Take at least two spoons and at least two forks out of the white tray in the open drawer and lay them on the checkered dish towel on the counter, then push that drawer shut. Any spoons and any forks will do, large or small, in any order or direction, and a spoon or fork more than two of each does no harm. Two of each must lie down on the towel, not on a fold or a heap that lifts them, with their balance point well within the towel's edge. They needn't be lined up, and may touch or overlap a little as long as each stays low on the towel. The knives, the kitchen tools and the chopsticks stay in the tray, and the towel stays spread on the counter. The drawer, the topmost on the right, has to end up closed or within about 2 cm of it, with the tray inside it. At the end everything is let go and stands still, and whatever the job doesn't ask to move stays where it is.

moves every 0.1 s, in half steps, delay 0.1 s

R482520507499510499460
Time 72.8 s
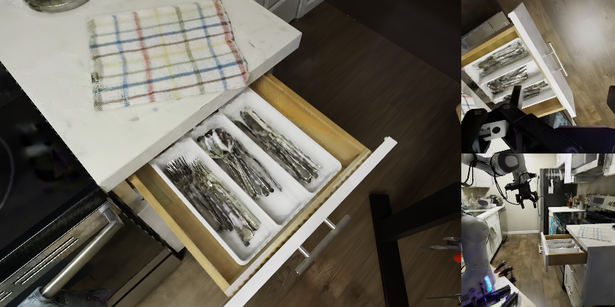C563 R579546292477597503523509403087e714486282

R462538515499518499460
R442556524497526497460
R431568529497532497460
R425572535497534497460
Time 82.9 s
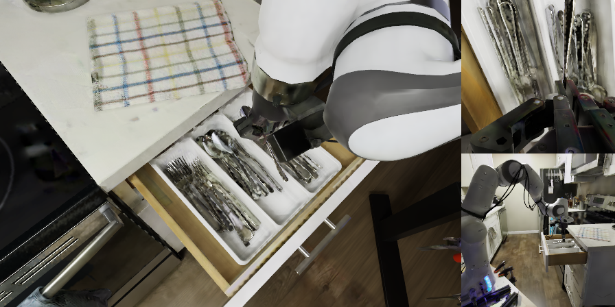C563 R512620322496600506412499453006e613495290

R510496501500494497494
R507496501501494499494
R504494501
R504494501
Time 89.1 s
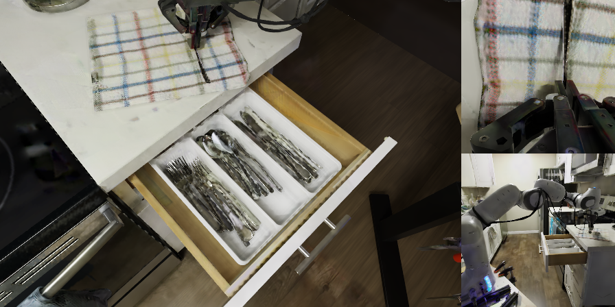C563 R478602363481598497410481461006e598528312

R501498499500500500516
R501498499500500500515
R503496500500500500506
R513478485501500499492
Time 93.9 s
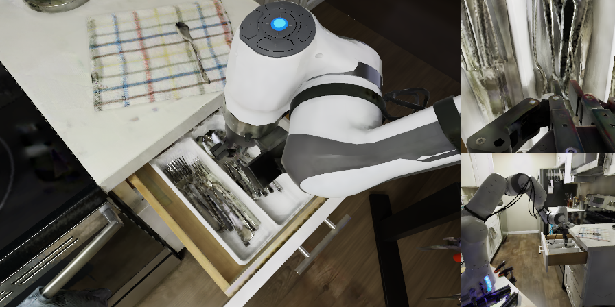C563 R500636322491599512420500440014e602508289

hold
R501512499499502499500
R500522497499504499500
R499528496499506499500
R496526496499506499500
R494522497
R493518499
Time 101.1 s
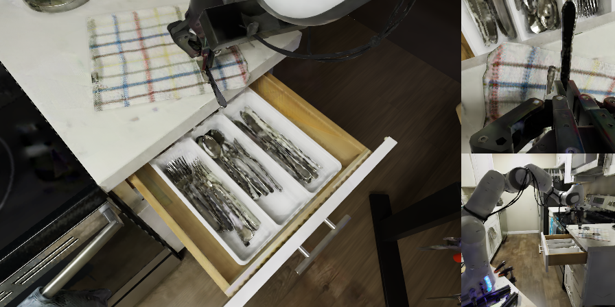C563 R483595345478597506413483454008e606504297

R432510534490496507492
R433510532491496508492
R443508525491496508492
R452514520491496508492
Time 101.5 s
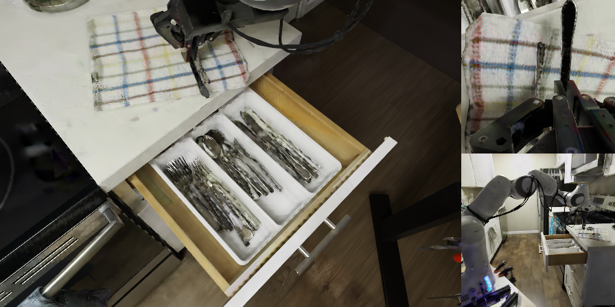C563 R477596350477597504413481455008e601513301

R457518514493496507492
R463518511491496506492
R466518508491496506492
R469516508491496506492
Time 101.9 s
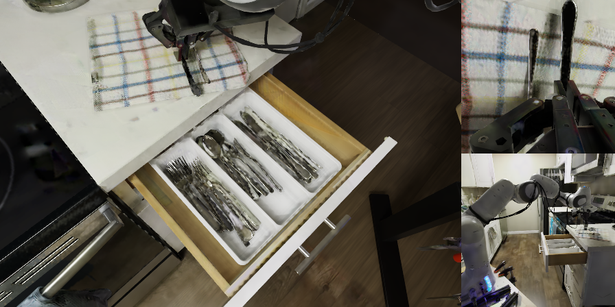C563 R473599352476597504413480456008e599519303

R472514508493496507492
R473514510493496507492
R476510507491496506492
R479506504491496506492
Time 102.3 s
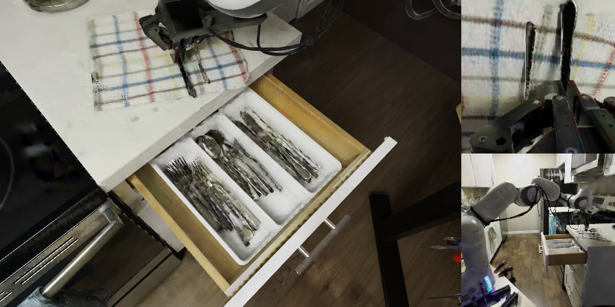C563 R471601354476597504413480455008e597524304

R482502501491496506492
R483502500491496506492
R486502500491496506492
R487502499491496506492
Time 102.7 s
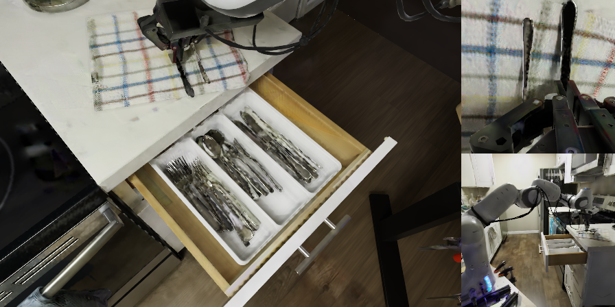C563 R470601354476597504413480455008e596526305

R490502501494496506492
R493500501
hold
hold
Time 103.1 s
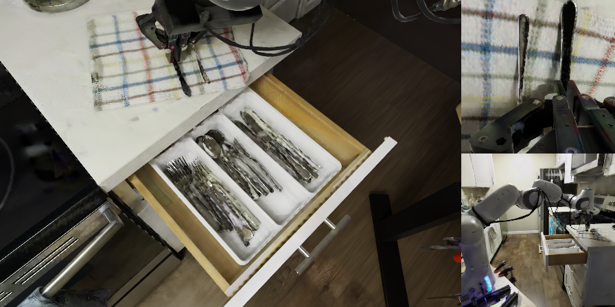C563 R469602354473596500414476455008e596528306

hold
hold
hold
hold
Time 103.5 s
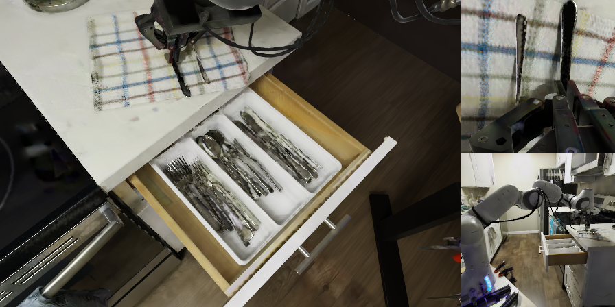C563 R468602354473596500414476455008e596528307

hold
R503500500500500500514
R503500500500500500514
R503498500500500500514
R503496500500500500505
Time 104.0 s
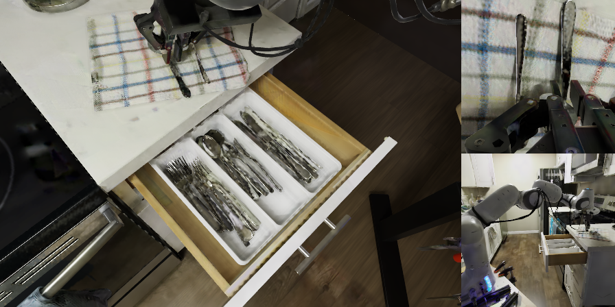C563 R468602354473596500414476455019e596528307

R511478483501500499512
R520460466501498496512
R530460439504496493510
R544470420506494489500
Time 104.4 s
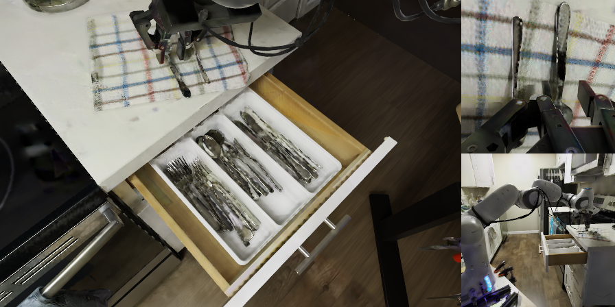C563 R468599352472596500415475454034e597526305

R554484410507494484500
R561494411509496483500
R564500414511496483500
R566500418511498483500
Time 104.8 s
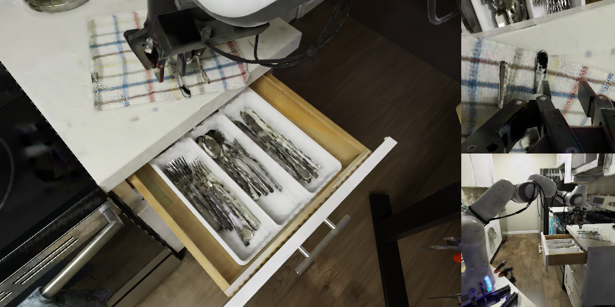C563 R471597338477597499417480449034e598518299

R563504421513498485500
R561506423511498486500
R556522428511498486500
R550536434511498486500
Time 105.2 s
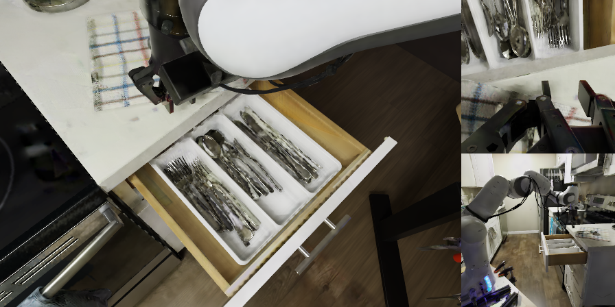C563 R476598324484599501418488445034e600512292

R540556452511498489500
R531572466511498492500
R520582483510500493500
R511590494511500494500
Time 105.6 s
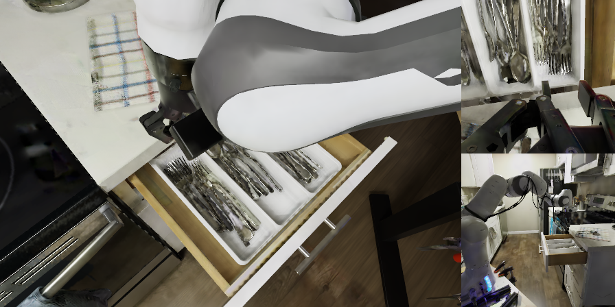C563 R480606313490599503419494441034e600511287

R503596500510502496500
R497598500510502496500
R496570504509502497500
R493562504510502499500
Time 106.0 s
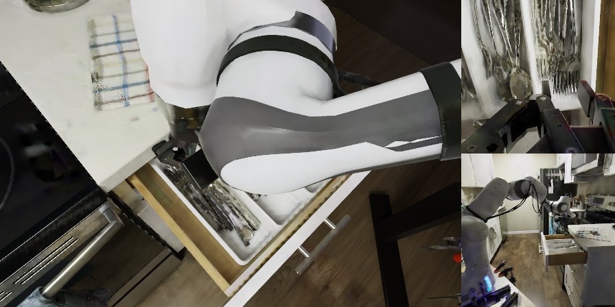C563 R482620311494600504420497440034e597515286

R489552506508502500500
R489548506508502500500
R487538507507502501500
R487534507508502503500
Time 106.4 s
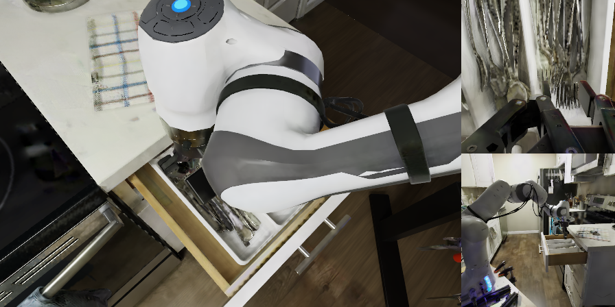C563 R482628310495600505420499440034e595519286

R489530508508504503500
R490528507507504501500
R490526507507504501500
R490524507507502501500
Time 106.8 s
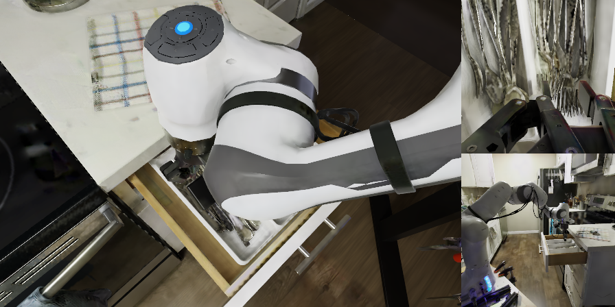C563 R482633310495600505420499440034e594522286

R490522507507502501500
R490522507507502501500
R490520507507502501500
R490514507507504501500
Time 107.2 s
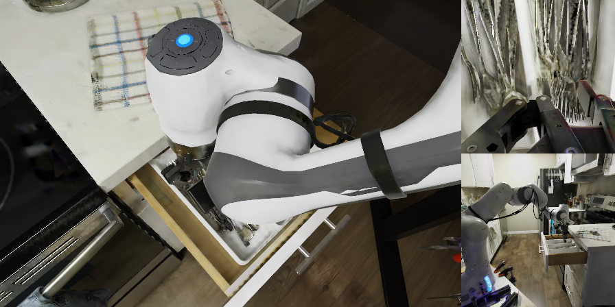C563 R482635310495600506420499439034e594524286

R490510507506504503500
R491506508506504503500
R491504508506502503500
R493502507507502501500
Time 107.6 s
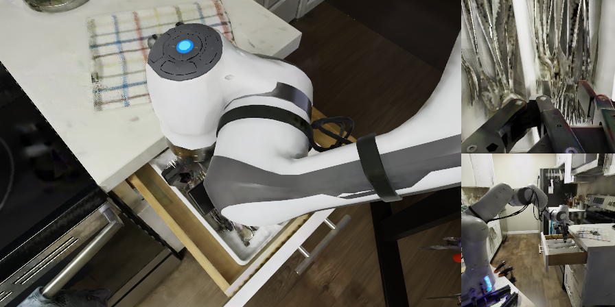C563 R481637310495600506420499440034e593524286

R493502507507502501500
R494504506504502501500
R496504504
R497502503
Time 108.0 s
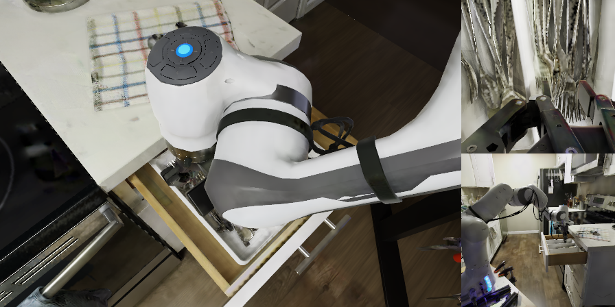C563 R481637311494600507420500440034e593525286

hold
hold
hold
hold
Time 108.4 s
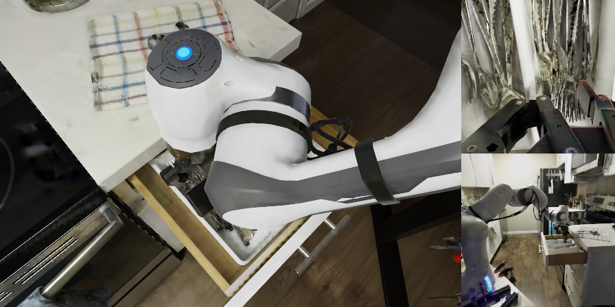C563 R480637311494599508420500440034e593525286

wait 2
R501512501
R501520501
R501526501
R499524501
R497522500
R497520500
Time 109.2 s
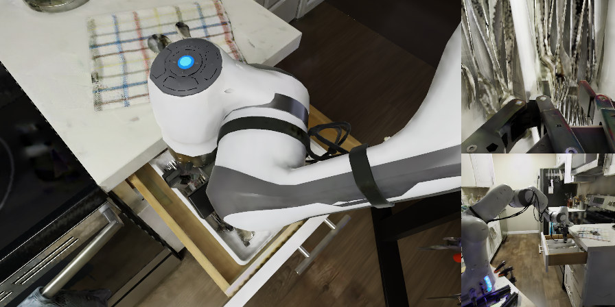C563 R481640311494600508420500440034e592527286

R494518500
R496516499
R496512499
R496510499
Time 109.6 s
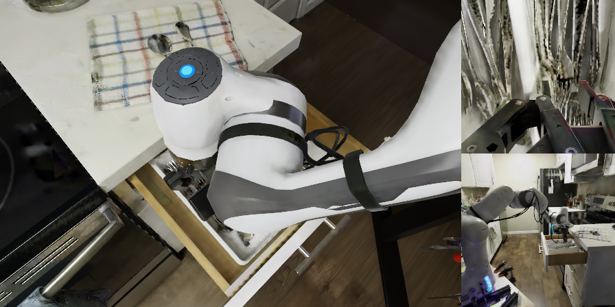C563 R481643311494599508420501440034e592528286

R496506499
R496504499
hold
hold
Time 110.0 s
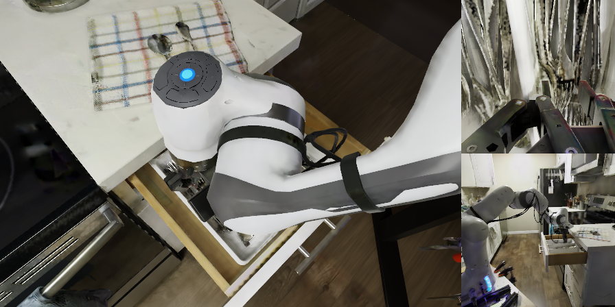C563 R481644311494599509420501440034e592529286

hold
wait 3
R500500500500502500466
R500500500500502500466
R500500500500500500469
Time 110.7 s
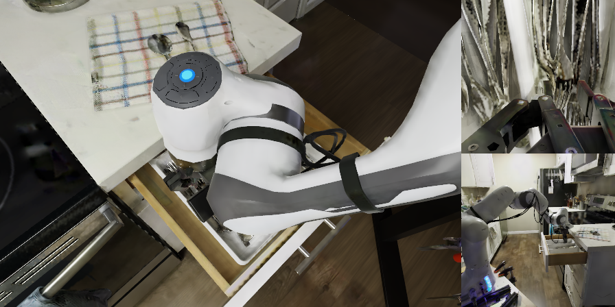C563 R480644311494599509420500440026e591530286

R501500499500500500479
R501500499500500500479
R501500499500500500479
R503478497
R504456496
R513416501
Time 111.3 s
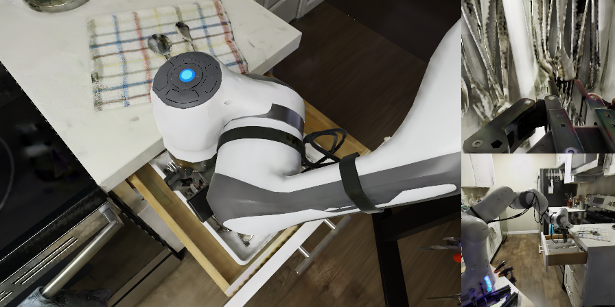C563 R480644311494599509420500441020e592529286

R525380509
R551370523
R579374534499500493490
R579414526497498491490
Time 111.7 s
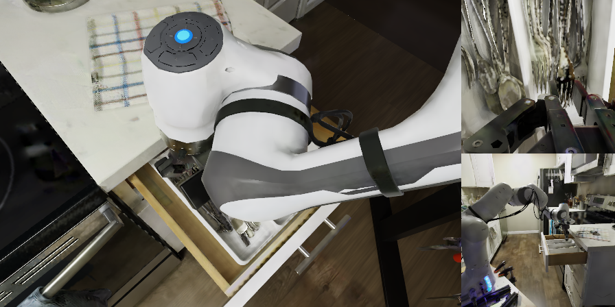C563 R478631314490599509419498442020e594523286

R572450513497496491490
R558478499497496491490
R547494493497496491490
R537496492499496493490
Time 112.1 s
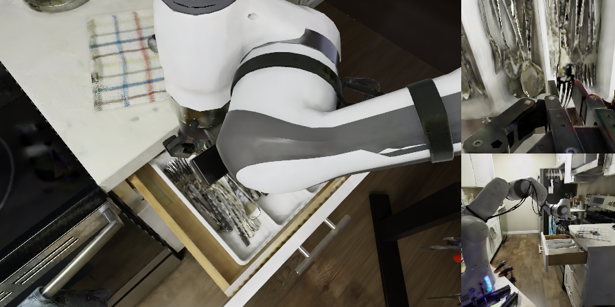C563 R483623317491599509418498442020e598514286

R531492492499494493490
R526488492499496496490
R521488493
R514492494
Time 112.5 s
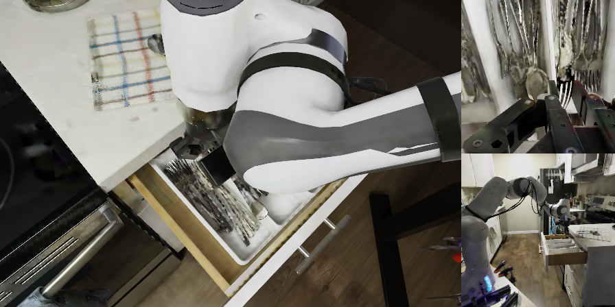C563 R486623317493599509419499441020e599513286

R509498497
hold
R499504501
R496504501
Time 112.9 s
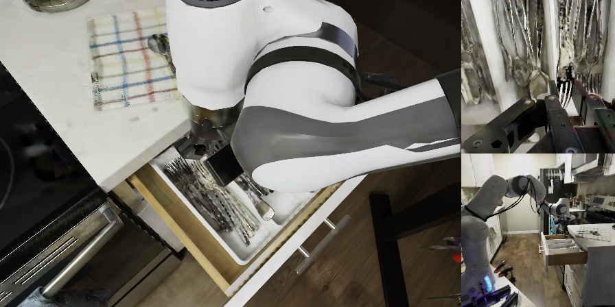C563 R488622316494599508419500441020e600510286

R494502503
R494502503
R494502503
R494502503
R494502503
R494502503
R494502503
R504466510500502503490
R514430520500506506490
R527392533499510507490
R541364541497512508490
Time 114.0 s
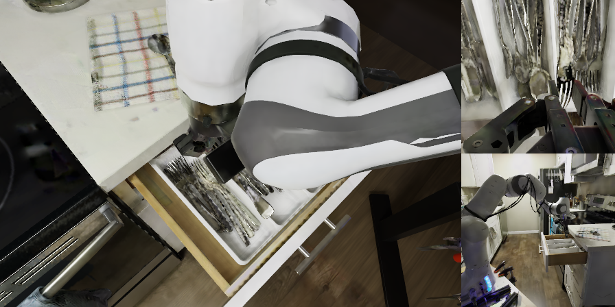C563 R488618317492599509419499441020e602509286

R548374551494514508490
R548392557494514508490
R538428564494512508490
R525456568493512507490
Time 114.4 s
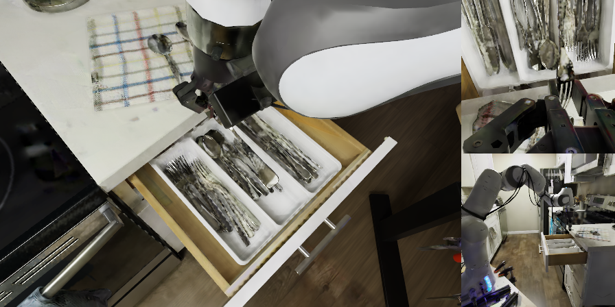C563 R490599326487599509416494446020e608500288

R512482572493510507490
R501494575493508507490
R488498576493508507490
R475500580494508508490
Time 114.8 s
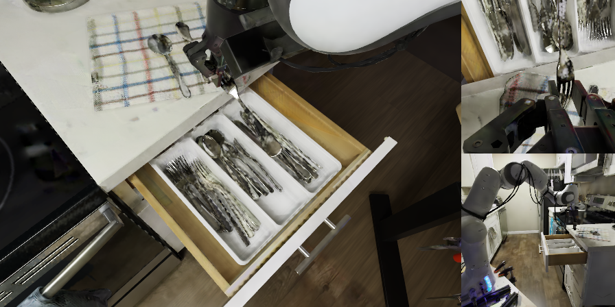C563 R493595338486599508413492451020e610498292

R466504585496508510490
R461508586496506510490
R460508587496506510490
R460508587494506511490
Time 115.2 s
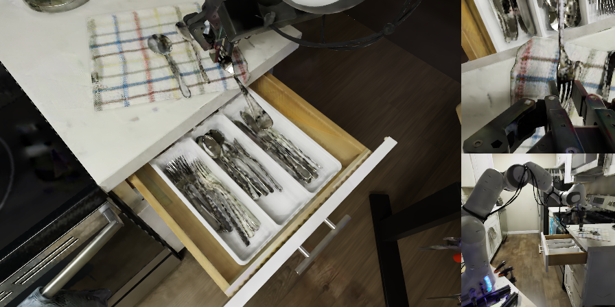C563 R491595350482598508412488454020e609502297

R460506587493506510490
R460506587494506508490
R458506586494506508490
R457506582494506508490
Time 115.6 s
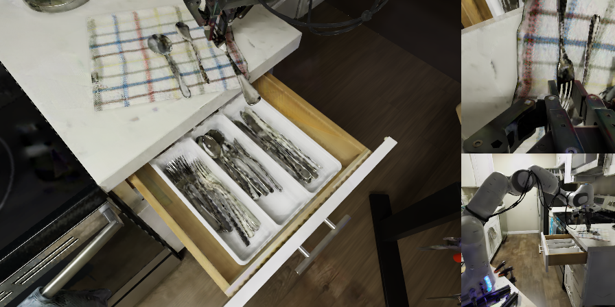C563 R488595364479597508410484458020e606508303

R463506556494504508490
R464512549494502508490
R466516542494502508490
R469518539493502507490
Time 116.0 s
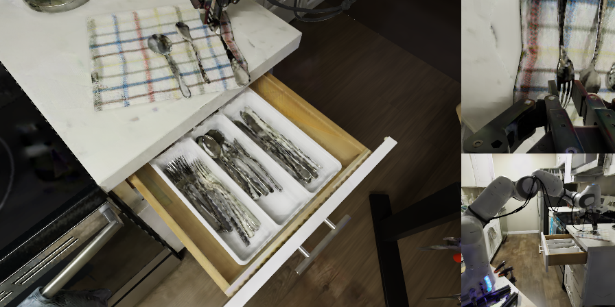C563 R485596374477597509410482461020e603515309

R473516532494500506490
R476518524494500506490
R477520517496498504490
R479520510496498504490
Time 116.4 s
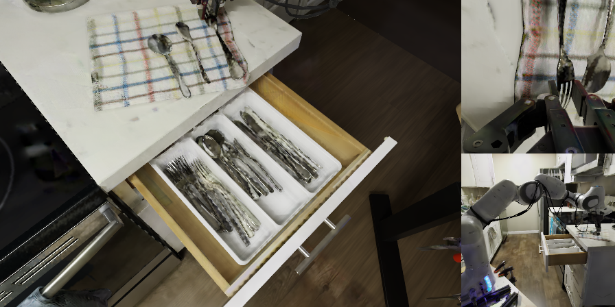C563 R484598380476597508409481463020e601520312

R480520508496498504490
R483518508496498504490
R484518510494498506490
R484518510494498506490
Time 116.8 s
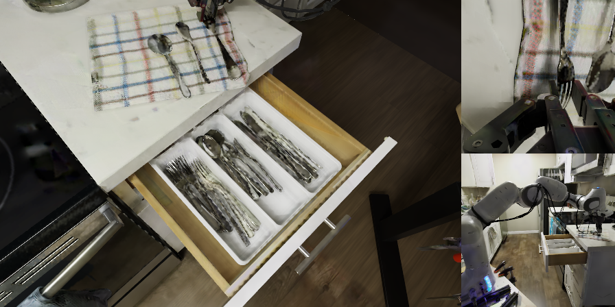C563 R483601381476597509409481463020e601524313

R486516508496498504490
R487512504496498504490
R486508500
R487506499496498504490
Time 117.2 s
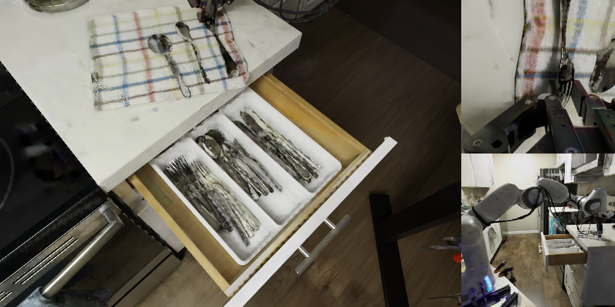C563 R483602383476597508409480463020e600526314

R487504499496498504490
R489504497496498504490
R490504499
R493504499
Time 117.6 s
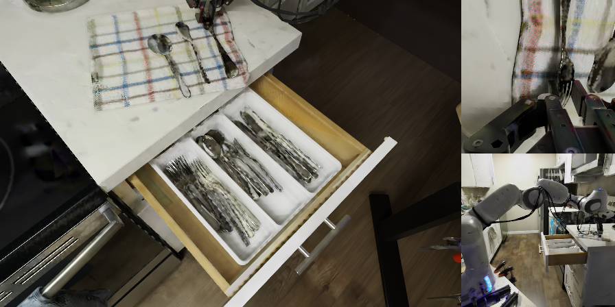C563 R482603383475596507410479463020e600527315

R496502499
hold
hold
hold
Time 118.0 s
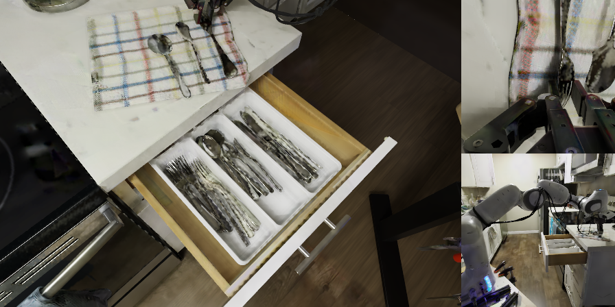C563 R481603383474596506410478463020e600528315

hold
hold
R503498500500500500514
R503498500500500500514
R503498500500500500514
